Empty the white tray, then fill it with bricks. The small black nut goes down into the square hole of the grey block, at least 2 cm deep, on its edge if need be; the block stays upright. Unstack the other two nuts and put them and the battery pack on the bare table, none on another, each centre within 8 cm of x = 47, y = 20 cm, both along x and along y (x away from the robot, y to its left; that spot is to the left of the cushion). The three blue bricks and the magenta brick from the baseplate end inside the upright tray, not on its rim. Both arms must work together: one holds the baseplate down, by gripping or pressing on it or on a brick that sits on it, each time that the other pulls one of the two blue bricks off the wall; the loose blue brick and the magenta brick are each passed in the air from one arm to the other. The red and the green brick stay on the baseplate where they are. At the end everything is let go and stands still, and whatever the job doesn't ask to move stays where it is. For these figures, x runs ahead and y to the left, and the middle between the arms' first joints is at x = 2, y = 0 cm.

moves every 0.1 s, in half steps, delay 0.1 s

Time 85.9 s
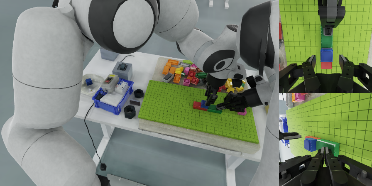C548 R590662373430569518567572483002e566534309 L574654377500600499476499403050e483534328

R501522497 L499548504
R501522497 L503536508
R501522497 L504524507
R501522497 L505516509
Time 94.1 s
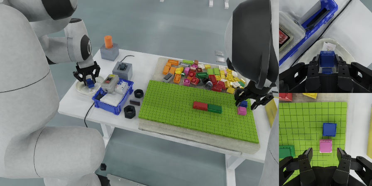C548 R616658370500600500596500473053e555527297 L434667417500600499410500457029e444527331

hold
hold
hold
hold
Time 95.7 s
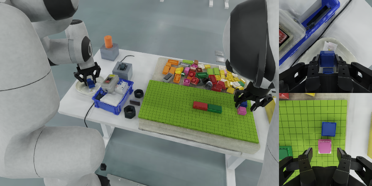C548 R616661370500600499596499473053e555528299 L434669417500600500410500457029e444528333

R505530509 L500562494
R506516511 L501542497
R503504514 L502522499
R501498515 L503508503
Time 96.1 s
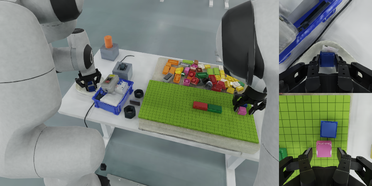C548 R617666369500600498596499474053e554531303 L434678416500600499410500457029e444531338

R501496515 L503500503
R500496513 L503498503
R499498511
R499498509503500501460 L503498501500500500514
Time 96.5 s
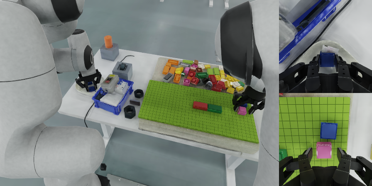C548 R617666370500600499597499474053e554531303 L433678417500600500410500457029e444531339

R499500504502500499460 L503500501500500500513
R499500503500500500460 L502500499500498500513
R500500500500500500460 L502500499500498500507
R500500500500500500470
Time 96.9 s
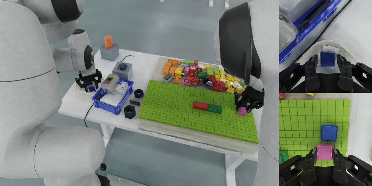C548 R617665371500600500597500474030e554531303 L434678417500600500410500457042e444531339

R499502498500500500470
R499500498500500500470
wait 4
R499496498 L499494498
R499490498 L499488498
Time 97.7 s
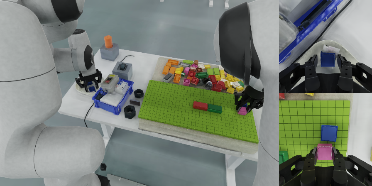C548 R617665371500600500597500474030e554531303 L434678417500600500410500456043e444531339

R499470496 L499464498
R498450494 L499440498
R494444494 L499426498
R487446492 L500422494
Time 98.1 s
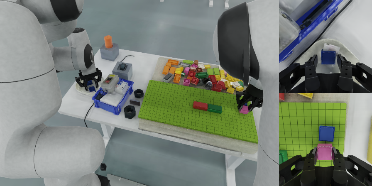C548 R619662371502600500597498475030e553531302 L434676418500600501410500456043e444531337

R482462491500502506490e530468452 L499438490
R481478487498504507490e529474462 L497460486
R482488485498504507490 L497478484
R484494484498504505490 L496488482
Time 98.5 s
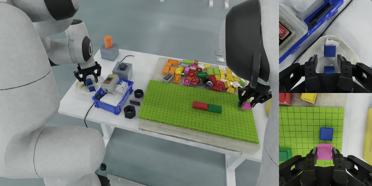C548 R619657372503600501597498476030e554528299 L434668419501600502410501456043e444528332

R486496484498504505490 L496490482
R489496485498504505490 L496490482
R487494487 L495490485
R491494492 L495490487
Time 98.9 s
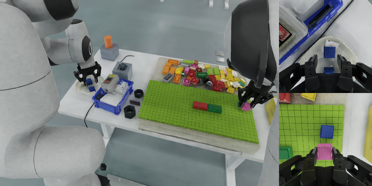C548 R618657371502600499597498475030e555527297 L434668418501600500410501456043e444527332

R492496496 L495492491
R496498499 L498496494
hold
hold
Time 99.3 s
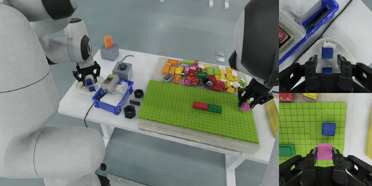C548 R616657370499600500597501474030e557526295 L434666417500600500410500456043e444526330

R503502501
R504502501
R504502501
R506502500
R506502500
R504502501
R504502501
R504502501
R499488504501500502490 L499492503
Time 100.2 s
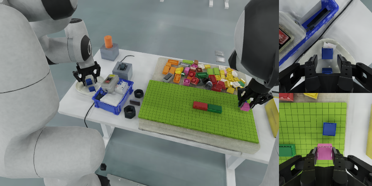C548 R616657370499600500597501474030e557526295 L434666416500600500410500456043e444526330

R492474507502500506490 L499482503
R453458522509500527490 L499442503
R412448539515500550490 L501402502
R363438557524500576490 L515374499496498495500
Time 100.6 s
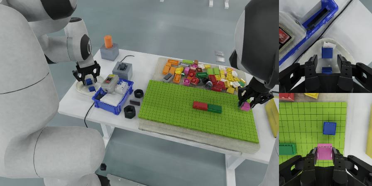C548 R615655370496600499596504474030e557525294 L434664416500600500410500456043e444525328

R337430573530500595490 L530360496492496490500
R326424578535498604490 L576384487478486472500
R329422581537498603490e541508520 L622414480466476455500
R334424582539498601490e527520542 L664446480455470441513
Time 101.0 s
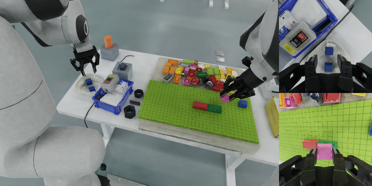C548 R590648378453588509584548473030e563524293 L439646415506600493412502452043e445521319

R335428581539500601490 L686466483450466433513
R340434582538500599490 L695476489446464430509
R344444583537500597490 L695482495444464428500
R356454581535500590490 L692482498443464426500
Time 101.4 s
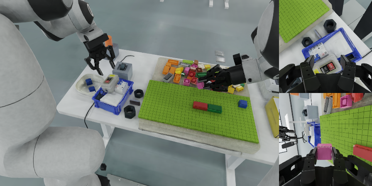C548 R563637387415548522545587483030e566527299 L465639408539588473425514435056e446522322

R368460579533500584490 L692480500443464426500
R409472563527500561490 L690476501443462424500
R445478550522502541490e510546556 L688470501443460424500
R481480538518502521490e517526530 L687466502444460424500
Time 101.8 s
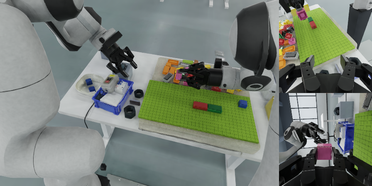C548 R542633395404509525508599492030e564536311 L494636404572558461444514418056e447527332

R503474528515504512490 L685464503444460424500
R513472525513504508490 L663466501449462431500
R512474521513504506490 L644470502453466438500
R506478519513504506490 L593476506470474455500
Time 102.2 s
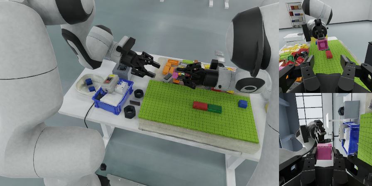C548 R540633397403504525502600494030e565539315 L521632401592519465463505407056e448533341

R504480518512504504490 L553480514481480470500
R503484514510504503490 L520480521492486482500
R503490509507502502490 L504478524497488486500
R501494504 L500478523500490487500
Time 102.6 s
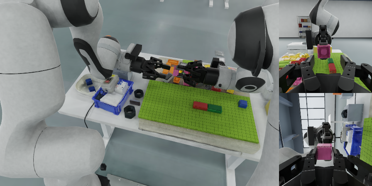C548 R541631399403501526501600498030e566539315 L531632400595505469469498405056e450537345

L499480522501490489500
L501482521501490489500
L501482521501492489500
L501486516501494491500
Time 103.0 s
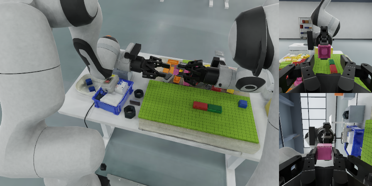C548 R541630399404500526500600500030e566539315 L530631401596503471471498404056e449537345

L501494510502496495500
L502498506
hold
L502504499
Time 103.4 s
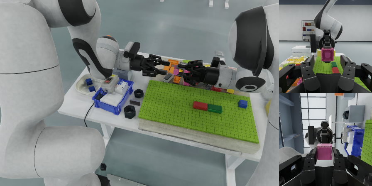C548 R541630399403500526500600500030e566539315 L530629403596500473473499404056e448537345

L502504499
L500504500
hold
hold
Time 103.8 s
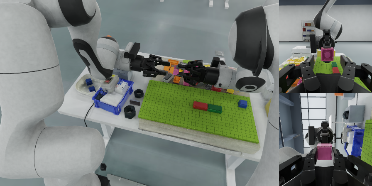C548 R541630399403500526500600500030e566539315 L531629402596500473473500404056e448537346

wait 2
L508502497
L515504493
L534504488
L551506483
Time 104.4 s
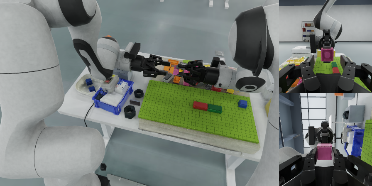C548 R541630399403500526500600500030e566539315 L531629402596500473473500404056e448537346

L551508483
L545510483
L527510487
L514508491
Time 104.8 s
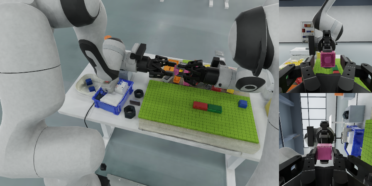C548 R541630399403500526500600500030e566539315 L538629400596499473473500404056e450537346

L504508494
L502508495
L502508495
L502508495
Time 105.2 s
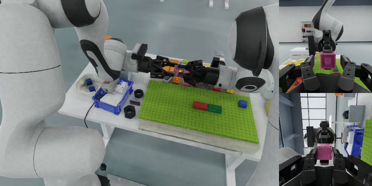C548 R541630399404500526500600500030e566539315 L539629400596499473473500404056e451537346

L502506495499498503460
L502502495501500502460
L501500497501500502460
L499498498501500502460
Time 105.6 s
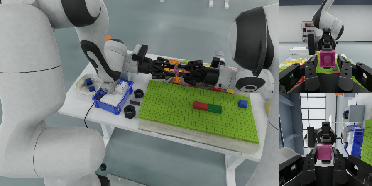C548 R541630399403500526500600500030e566539315 L539630400596500473473500404039e451537346

L498498501500500500466
L498496501500500500470
L498496501500500500470
L498496501500500500470
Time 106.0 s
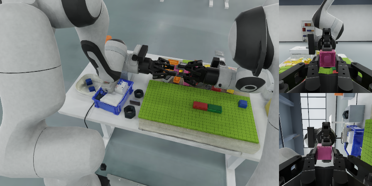C548 R541630399403500526500600500030e566539315 L539630400596500473473500404029e451537346

L498496501
hold
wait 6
R503500501500500500524
R503500501500500500524
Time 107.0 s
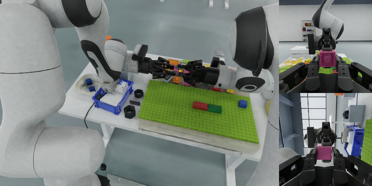C548 R541630399403500526500600500030e566539315 L539630400596500473473500404029e451537345

R503500501500500500524
R502500499500500500517
R500500500500500500507
L501502496
